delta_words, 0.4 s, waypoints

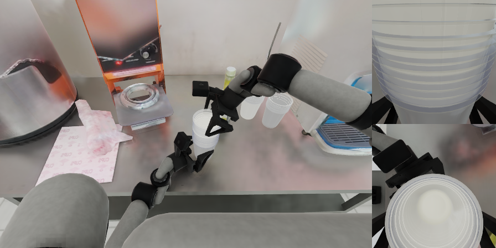R 67 399 391, -50 86 -1, 0 1 100, 89. L 63 511 390, 82 -1 57, 57 1 -82, 72. Base. Camera 575, 0 72 69, 100 0 0

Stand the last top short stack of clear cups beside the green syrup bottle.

R left 3 away 1 tipaway 0 open 1 L right 0 tipaway 0 close 5 B500500500
